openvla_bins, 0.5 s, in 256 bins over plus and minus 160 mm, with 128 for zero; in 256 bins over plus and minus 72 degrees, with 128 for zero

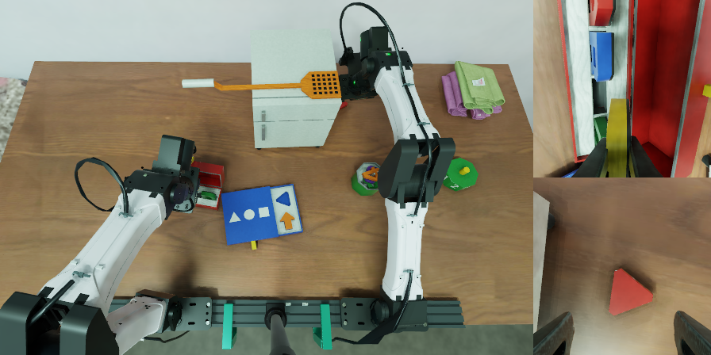R 233 -247 860, -11 -4 99, 98 -14 11, 59. L -192 25 727, -6 1 100, 17 -99 2, 12. Camera 794, 1 -34 -94

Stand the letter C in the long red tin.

128 128 127 128 128 127 167 128 129 129 128 128 128 15
